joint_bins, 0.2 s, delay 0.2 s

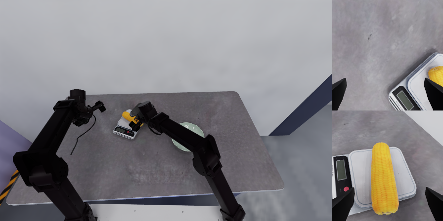R joints 43 133 118 -20 1 -17, 483 127 147, 60 54 -59, 76 -61 21, 88. L joints 8 106 98 -49 1 -28, 475 365 172, 52 5 -85, 50 -83 26, 87. Camera -43 -23 809, 65 -1 -76, -2 -100 0

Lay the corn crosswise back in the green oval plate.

128 128 128 128 128 128 255 129 128 128 128 128 129 255
